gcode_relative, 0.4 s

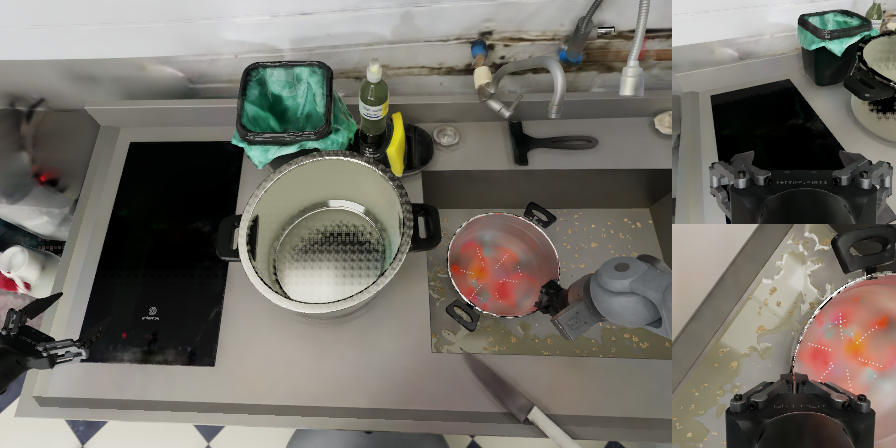R 368 -356 -82, 16 9 -98, 79 58 18, 3. L 302 460 182, 76 -31 -57, -37 -93 0, 102. Camera 150 -1 858, 40 7 -91, 3 -100 -7

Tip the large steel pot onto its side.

T1 G91 G1 X-1.5 Y0.0 Z-0.4 A0.3 B-0.2 C0.0 S34.9
